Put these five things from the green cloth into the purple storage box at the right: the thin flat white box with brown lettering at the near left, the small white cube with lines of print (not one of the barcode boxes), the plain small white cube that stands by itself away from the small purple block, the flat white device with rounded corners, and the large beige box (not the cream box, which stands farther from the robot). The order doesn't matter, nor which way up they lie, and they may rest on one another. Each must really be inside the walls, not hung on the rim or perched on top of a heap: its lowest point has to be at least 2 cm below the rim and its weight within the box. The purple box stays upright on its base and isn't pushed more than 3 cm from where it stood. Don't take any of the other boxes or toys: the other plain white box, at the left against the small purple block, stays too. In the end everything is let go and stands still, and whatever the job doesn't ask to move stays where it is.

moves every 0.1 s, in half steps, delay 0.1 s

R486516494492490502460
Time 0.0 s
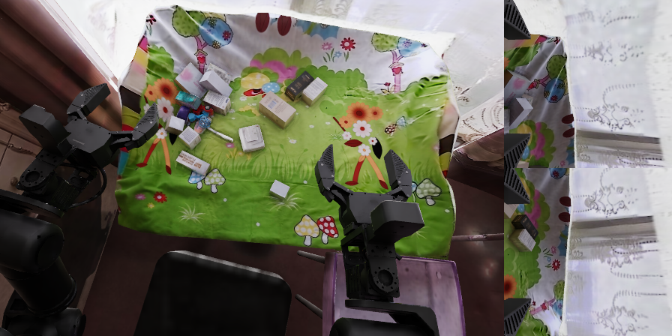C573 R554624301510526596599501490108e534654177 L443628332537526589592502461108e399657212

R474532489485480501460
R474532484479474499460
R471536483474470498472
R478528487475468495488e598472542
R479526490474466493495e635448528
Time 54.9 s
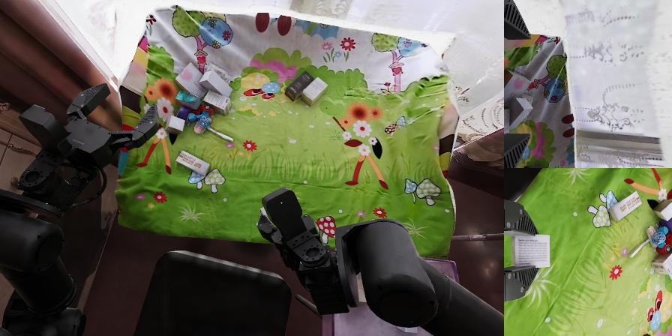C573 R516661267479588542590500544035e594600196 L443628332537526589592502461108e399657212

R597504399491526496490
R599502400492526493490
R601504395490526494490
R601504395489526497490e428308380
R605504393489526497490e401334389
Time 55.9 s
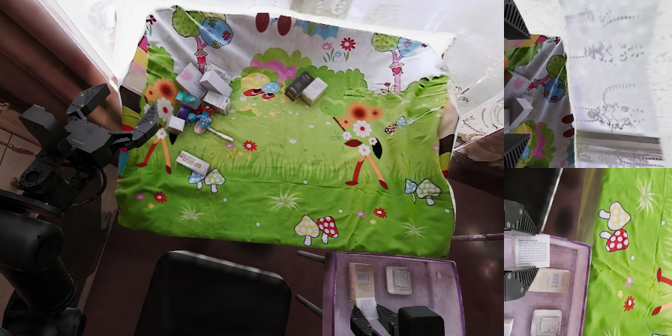C573 R564662216499594534600500504035e570537139 L443628332537526589592502461108e399657212

R562566437496518500490
R543592456496516502490
R511616478498510505490
R503628492
R490614498
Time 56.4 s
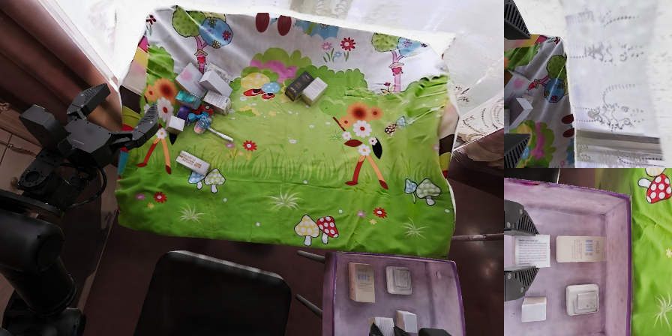C573 R577683204504595532600499492035e575548136 L443628332537526589592502461108e399657212

R492594497
R497568499
R499554498
R502538499
R499528498
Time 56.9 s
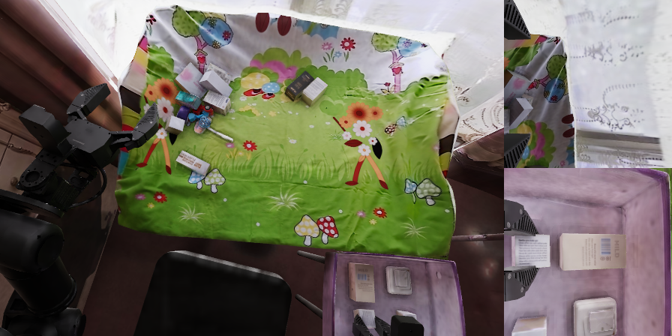C573 R576702204502595531600500492035e588564144 L443628332537526589592502461108e399657212

R500514500
R501504502
R504500503
hold
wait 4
R501500502499500498519
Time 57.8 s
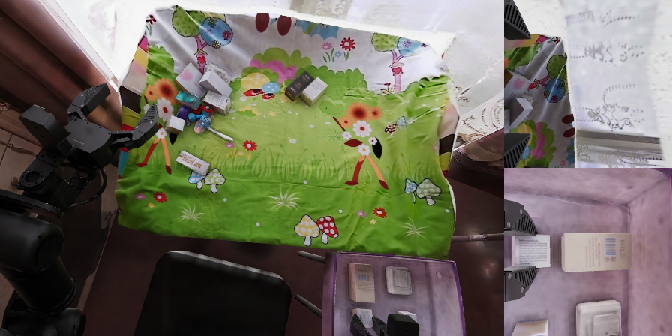C573 R576705204502595531600500492035e589567146 L443628332537526589592502461108e399657212

R500498500499500498519
R498498501500500500514
R499500498500500500505
hold
hold
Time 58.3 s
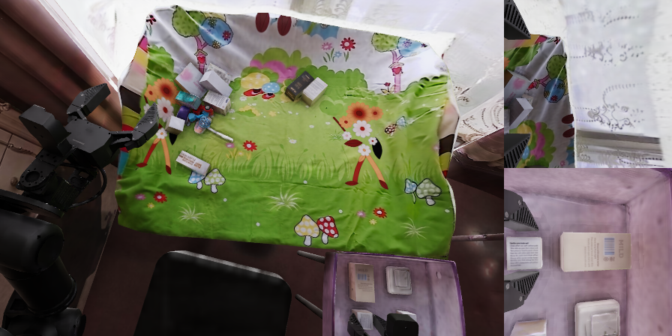C573 R576705204503595531600500492052e589566145 L443628332537526589592502461108e399657212

R499478498498500501510
R499456498498500501510
R501416502500500500507
R500386500
R501370506502496499500
R497368508504492498500
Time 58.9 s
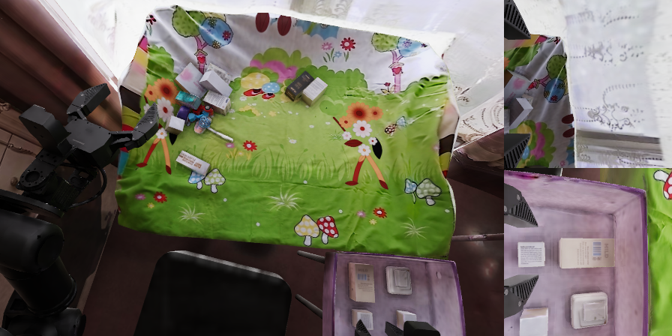C573 R576686204501595530600501492061e580552138 L443628332537526589592502461108e399657212

R478390527503488496500
R458414541503484496500e452434511
R427448569504478500500e507474532
R413474580504476498500
R396490591505470502500
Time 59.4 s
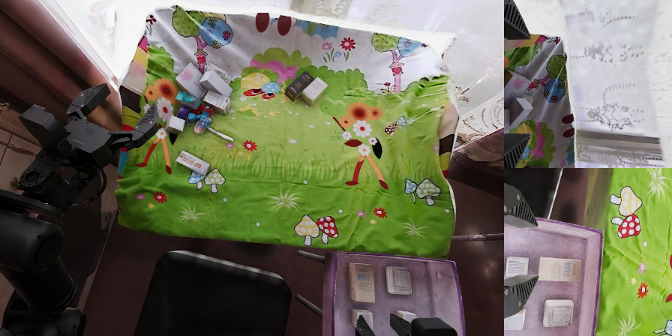C573 R565664215499594534600499505061e570538139 L443628332537526589592502461108e399657212

R392498593505466502500
R392500593505464502500
R389498595506462504500
R393498597507464505500
R391496598508464507500
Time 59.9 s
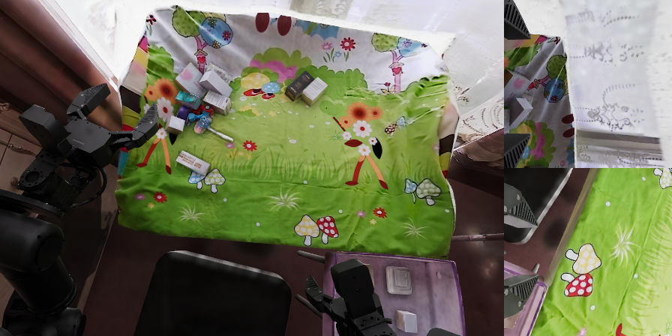C573 R540664238489593535594499533061e593562163 L443628332537526589592502461108e399657212

R392496600508464507500
R388494602508464507500
R386492603506466508500
R389492599506466508500
R394494597505466506500
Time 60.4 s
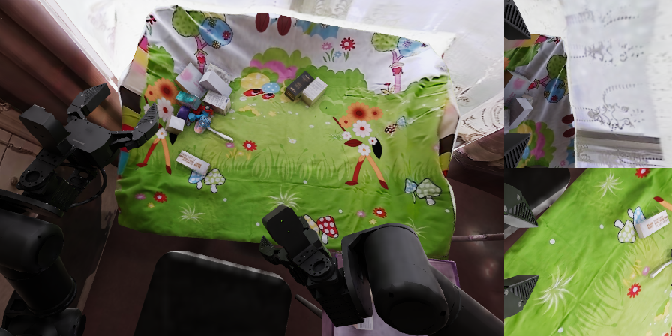C573 R513664263474590534579500561061e591607198 L443628332537526589592502461108e399657212

R395496594505466504500
R395496594505468504500
R397496593505472504500
R399496592503474505500e425486590
R399496588502476504500e437458584
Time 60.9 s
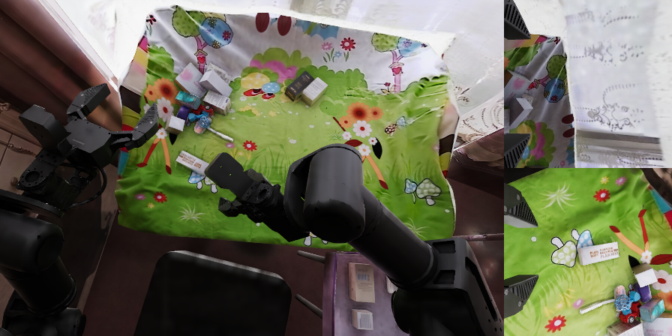C573 R487664287461588528559501581061e571616228 L443628332537526589592502461108e399657212

R417494580504482500500
R426498567503486501500
R449500546500490500500
R468500530500494500500e479460529
R488500515e497472515
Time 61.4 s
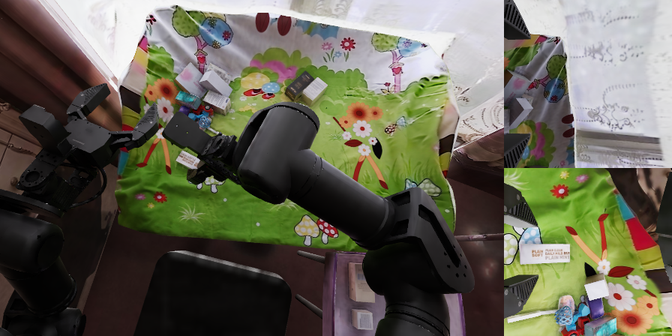C573 R467664304455586523547501588061e558607243 L443628332537526589592502461108e399657212

R502502504
hold
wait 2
R495522503
R489542505
R486560503
